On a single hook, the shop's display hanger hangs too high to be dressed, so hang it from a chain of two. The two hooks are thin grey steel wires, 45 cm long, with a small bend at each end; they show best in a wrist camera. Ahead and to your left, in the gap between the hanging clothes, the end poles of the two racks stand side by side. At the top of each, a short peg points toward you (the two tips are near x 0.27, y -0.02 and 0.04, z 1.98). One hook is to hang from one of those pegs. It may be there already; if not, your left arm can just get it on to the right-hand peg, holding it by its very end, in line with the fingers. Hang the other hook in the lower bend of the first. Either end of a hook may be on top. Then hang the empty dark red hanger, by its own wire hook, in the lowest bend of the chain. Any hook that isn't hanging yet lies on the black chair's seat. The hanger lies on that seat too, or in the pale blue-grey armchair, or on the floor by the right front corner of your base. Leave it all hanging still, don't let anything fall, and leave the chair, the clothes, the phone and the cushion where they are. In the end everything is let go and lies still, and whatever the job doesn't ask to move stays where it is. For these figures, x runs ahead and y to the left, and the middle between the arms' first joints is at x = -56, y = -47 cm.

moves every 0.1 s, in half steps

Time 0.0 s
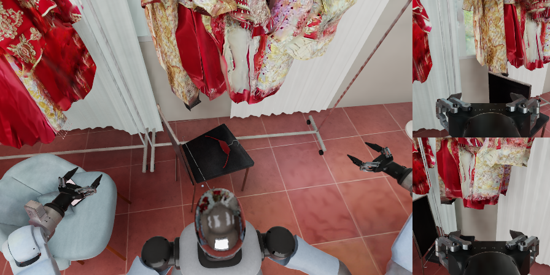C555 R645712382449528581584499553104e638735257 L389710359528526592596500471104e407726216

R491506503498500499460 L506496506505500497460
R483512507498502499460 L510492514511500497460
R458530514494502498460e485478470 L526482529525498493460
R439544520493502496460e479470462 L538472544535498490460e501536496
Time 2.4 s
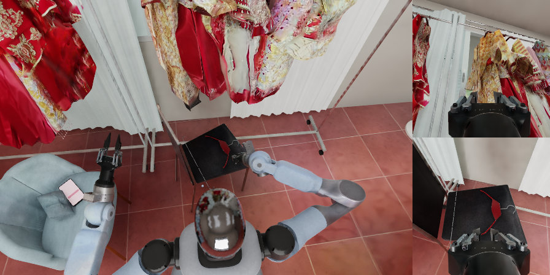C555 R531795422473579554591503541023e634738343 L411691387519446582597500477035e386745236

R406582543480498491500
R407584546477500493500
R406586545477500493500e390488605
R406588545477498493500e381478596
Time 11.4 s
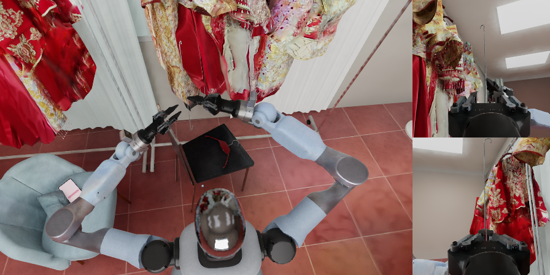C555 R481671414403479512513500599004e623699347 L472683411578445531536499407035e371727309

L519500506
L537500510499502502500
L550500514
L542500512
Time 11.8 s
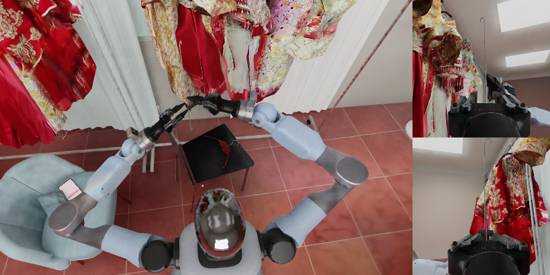C555 R481671414403479512513500599004e623699347 L480683413579446530535499406035e373726313

L529500507
L513500504498500499465
L506502502498500499465
L500500500500500500476
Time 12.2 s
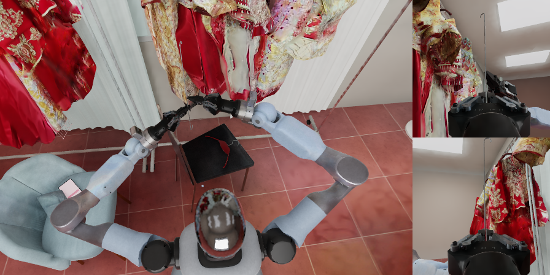C555 R481671414403479512513500599004e623699347 L482683414579446530535499406005e374725316

L501500498500500500495
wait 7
R500500500500500500520
R500500500500500500520
R500500500500500500516
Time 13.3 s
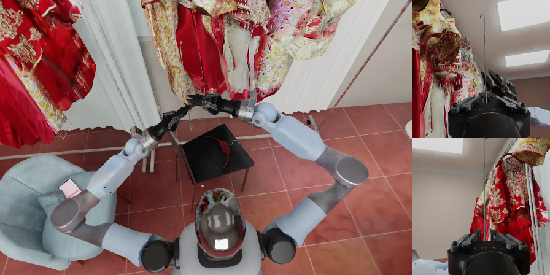C555 R481671414403479512513500599018e623699347 L483683414579446530535499406005e374725316

R500500500500500500505
hold
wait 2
R513504498
R527506496
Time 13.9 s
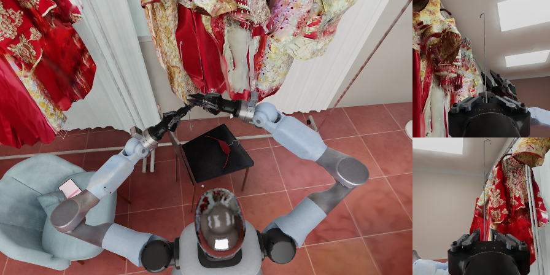C555 R482671414403479512513500599022e623699346 L483683414579446530535499406005e374725316

R557518493499502497500 L488496505500496500496
R578528492499504497500 L479494508500492500496
R598540496499514496500 L454486512500484500496
R602554497497522491500 L434478514502478501496
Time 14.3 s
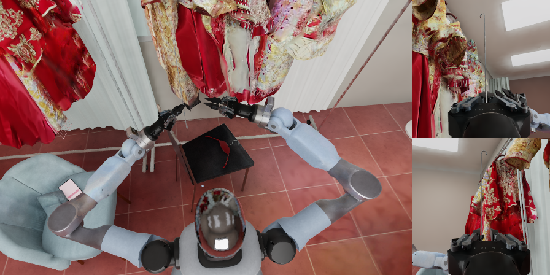C555 R500677414404481520520500598022e634707335 L476681416576446537543499410005e372726311

R604556496497524491500 L405468522502468501496
R601554495497524491500 L389462525502464501496
R581548497498520493500 L378456526502460501496
R563536495500514494500 L376456531502458501496
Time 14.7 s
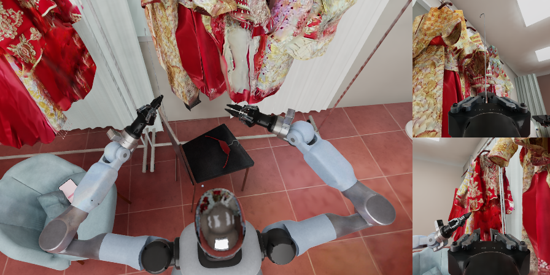C555 R520687414407487535536500593022e643719319 L453675422563447556566499425005e370728299

R539528496497510495500 L379456536504456501496
R526514498499508497500 L382458546503456503496
R508508496 L390458555502456501496
R501506498 L391456564502454501496
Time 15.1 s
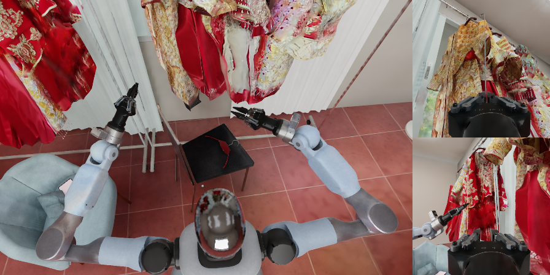C555 R524689414409489539540499592022e645723314 L428667433543447573587501450005e369728295

R498504499 L405458574502454501496
R498504499 L411456580502454501496
R498504499 L420460590501454503496
R500504500 L421462601501454503496
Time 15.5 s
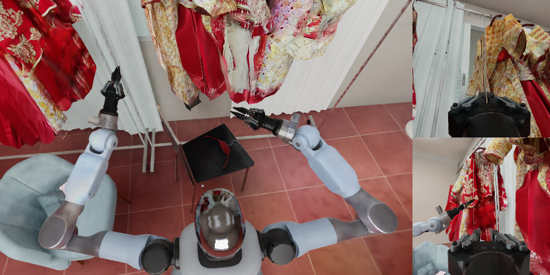C555 R524689414409489540540499592022e645723314 L410659450516446583598502482005e371723305

L427466609501452503496e529470598
L428466613501450503496e541470608
L430468614502452501496
L428470611500454500496
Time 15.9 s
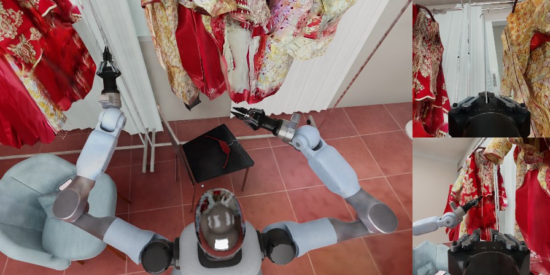C555 R524690414409489540540499592022e645723314 L395652472488445582599503517005e380716325

L436478593500460500496
L446482577500466500496
L462492553500476500496
L476496534499484502496
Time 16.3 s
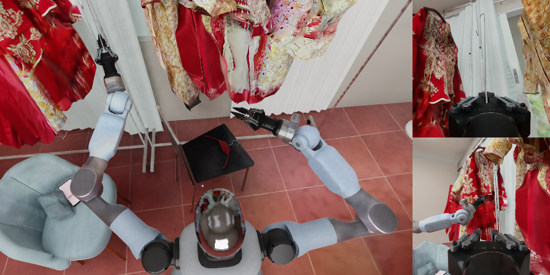C555 R524690414409489540540499592022e645723314 L387648485471444578593503536005e390711340

L484502516499492502496
L495504509
L501504504
L505502504
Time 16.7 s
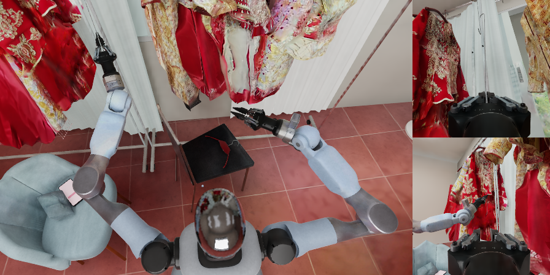C555 R524690414409489540540499592022e645723314 L385648486470444577592504539005e391711342

L507502504
L505502504
L504502501
hold
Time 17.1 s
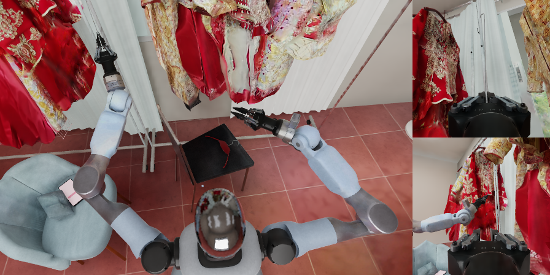C555 R524690414409489540540499592022e645723314 L385648486470444577592504539005e392711342

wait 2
L497502510
L492500518
L480500536
L470498547
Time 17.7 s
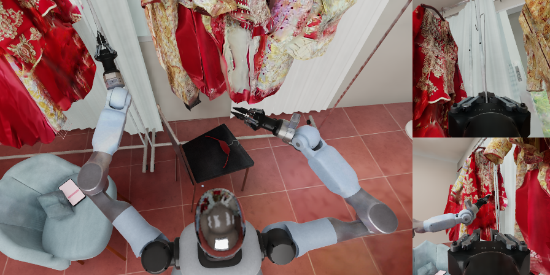C555 R524690414409489540540499592022e645723314 L384648492471444578593505538005e395711346

L457500543
L450498530
L453498516
L465498512
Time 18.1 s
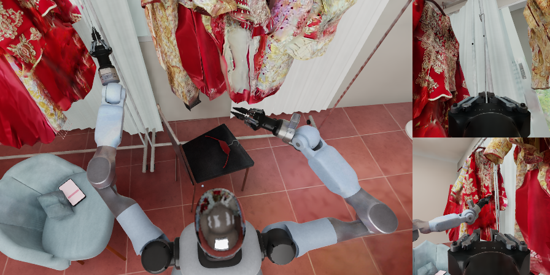C555 R524690414409489540540499592022e645723314 L378648497471444578592505538005e401712351

L484506505
L494514500
L501522498
L501528498
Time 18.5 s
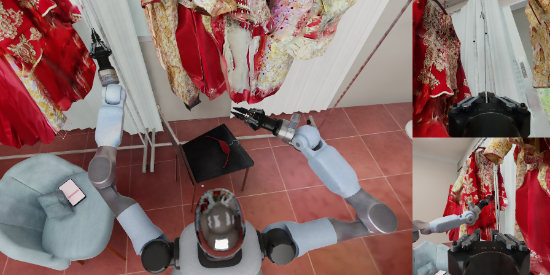C555 R524690414409489540540499592022e645723314 L376651498470444577592504539005e401713352

L503528499
L503524499
L501512498
L498504499
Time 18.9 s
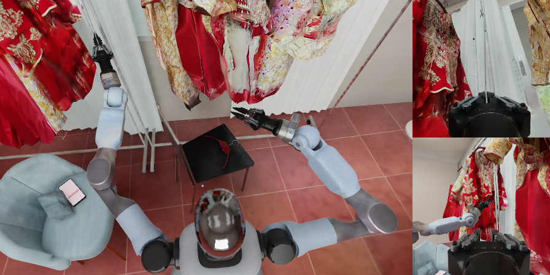C555 R524690414409489540540499592022e645723314 L377654498470444577592504538005e399714351

hold
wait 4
L498502499498500499524
L498502499498500499524
L498500499500500500519
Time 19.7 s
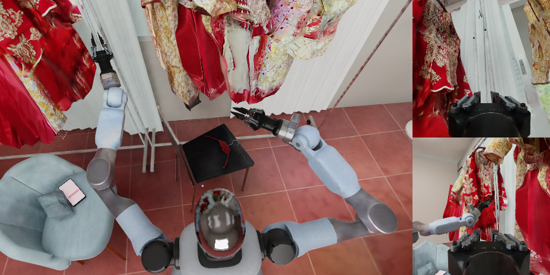C555 R524690414409489540540499592022e645723314 L376655498470445578592504539024e399715351

L501498498501500498506
hold
L504498501
hold
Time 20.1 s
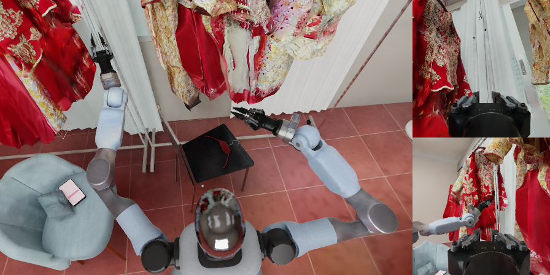C555 R524690414409489540540499592022e645723314 L376655498470445578592504539027e399715351

R499512502496502499500 L504496489
R500522506492504498500 L509498478
R501550515485510493500 L520498452
R503572522480516489500 L530502434497502501500
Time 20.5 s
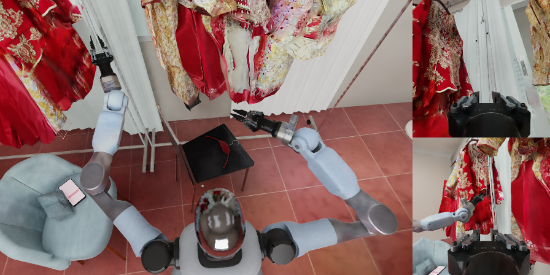C555 R525695415410494544543503590022e645724313 L377655493468445577592503540027e395714347

R502602526473522487500 L550516415486512498500
R501622530467526485500 L564528405477518495500
R499636529464526482500 L575536392471522493500
R499638529462526481500 L587542387467526491500
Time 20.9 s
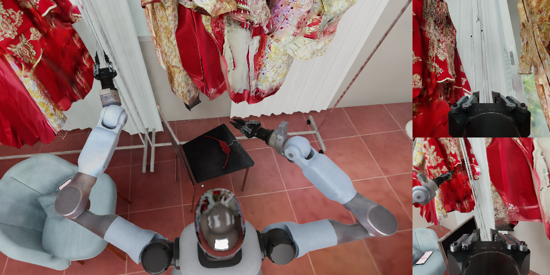C555 R526722423422518560563519576022e645725313 L387664473475463590596505529027e379715323

R498638531462526481500 L585542380465526491500
R500640532462526481500 L583540380465526491500
R502640532462528481500 L580536383465524491500
R504640533462528481500 L575536385467522491500
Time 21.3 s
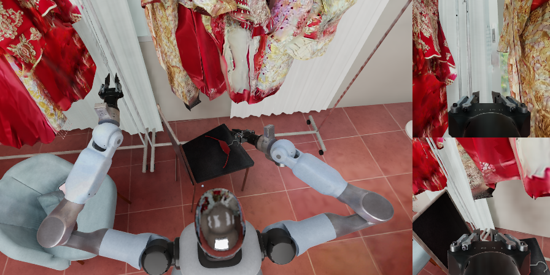C555 R527746429437541566577527557022e643719320 L400674453488489599599503513027e372719305

R502640532463526479500 L561526402473520493500
R507640538463528479500e451464592 L547522419478516495500
R509638539464530482500e443474599 L531512445487510496500
R508636540464530482500 L520504464492506498500
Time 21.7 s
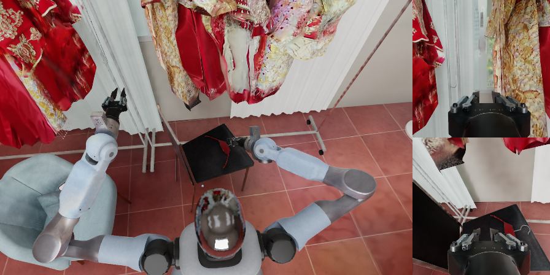C555 R527778436460569560591528529022e631710341 L410680436499507600600499501027e370722296

R510636541462530481500 L509502484
R511636544463530479500 L502498494
R513636544464530480500
R513636544464530480500e412552596
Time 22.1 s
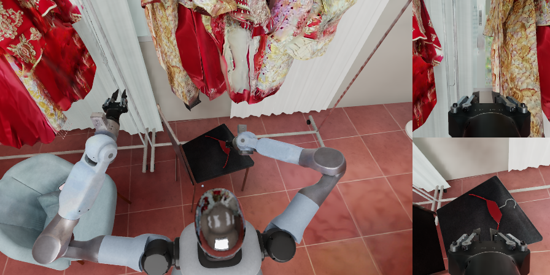C555 R528805443481587545598519504022e613709361 L411680435500508600600499500027e370722295

R516634543464530480500e415578588
R510634541465530484500
R509610539471526486500
R512590535477524486500e436612542
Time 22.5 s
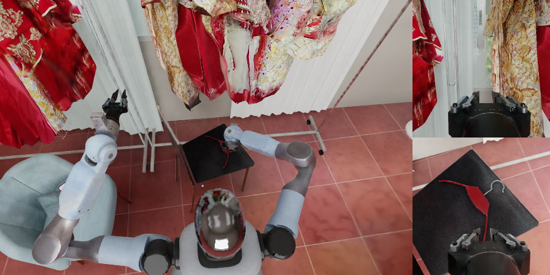C555 R530827448498596527599507485022e597723375 L411681435500508600600499500027e370722295

R505560525483518493500e460594525
R500542513488510498500
R503516511496506499500 Le500490494
R503506505 Le500490494
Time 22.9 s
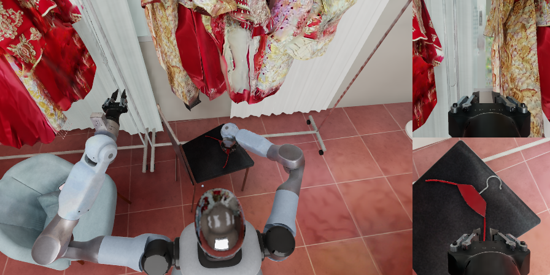C555 R531836452503598519597501477022e591735378 L411680435500507600600499500027e370722294

hold
hold
hold
hold
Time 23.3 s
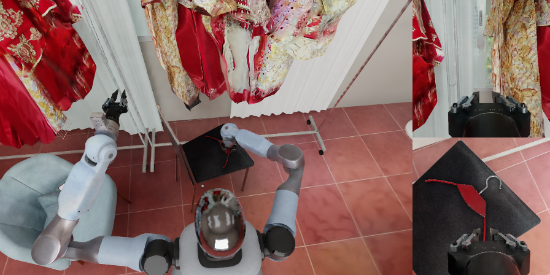C555 R531836452503598519597501476022e591735379 L411681435500508600600499500027e370722294

hold
hold
hold
R502508501
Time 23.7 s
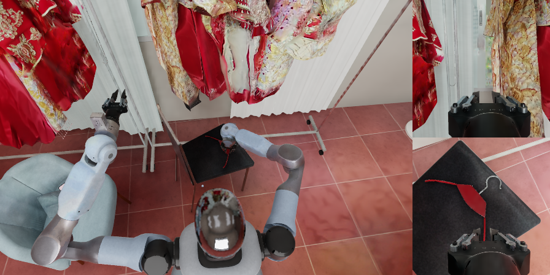C555 R531837452504598519597501476022e591736379 L411680435500508600600499500027e370721294

R501518503
R501542503496500501500e494550500
R503560505494500500500e485566499
R503572503491502501500
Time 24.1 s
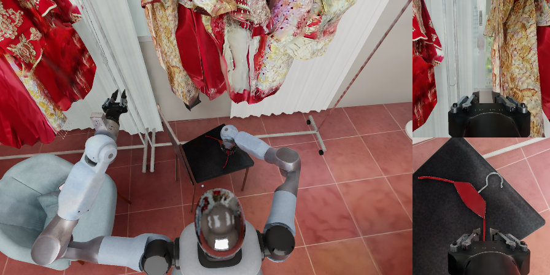C555 R531845453504599516597500477022e589744379 L411680435500508600600499500027e370721294

R503568505494500500500
R504548508
R506534502e490530497
R501520503e495526496
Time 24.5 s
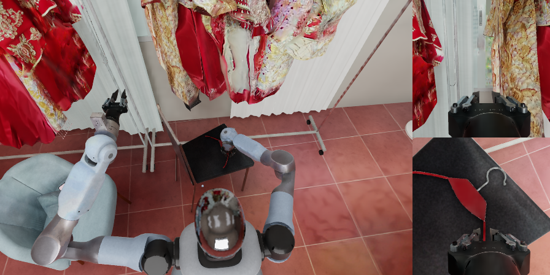C555 R532854454504599515597499477022e585750379 L411680435500508600600499500027e370721294

R499516497
R500510500
R498508499
R498506499497500501478
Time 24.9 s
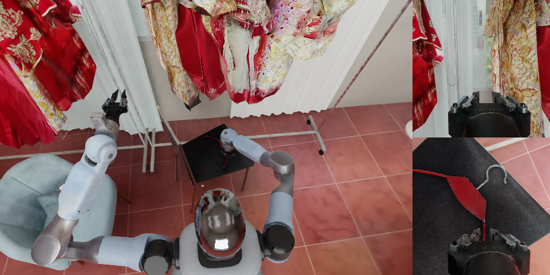C555 R532856454504599514597499476022e585752379 L411680435500508600600499500027e370721294

R498504499497500501478
R499500502500500500487
R498500499500500500493
R498500499500500500493
R498500499500500500493
R498490499
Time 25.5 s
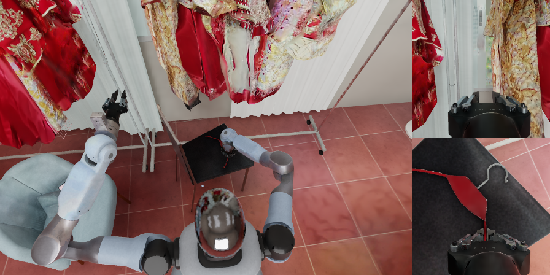C555 R531857454504599513597499476008e584752379 L411680435500508600600499500027e370721294

R498478499
R501466503
R503458505
R501472504
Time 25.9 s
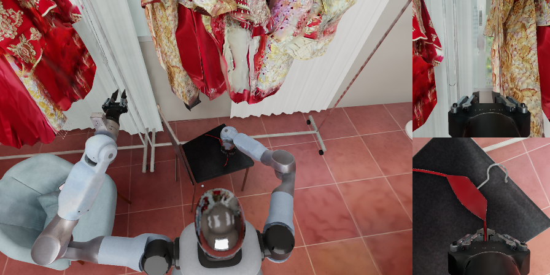C555 R532851454504599513597499476008e586750379 L411680435500508600600499500027e370721294

R499488504
hold
hold
R499490491501498503493
R499482483503494503493
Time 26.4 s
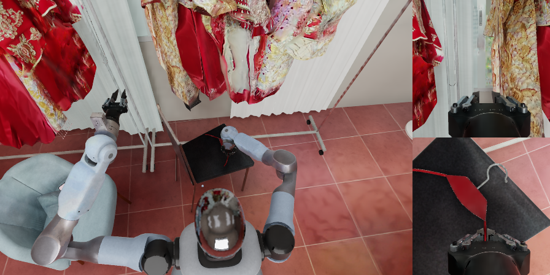C555 R531850453504599513597500477008e587749379 L411680435500508600600499500027e370721294

R495460463508488507493
R486444445511482510493
R482422419515474511493
R475408402518470514493
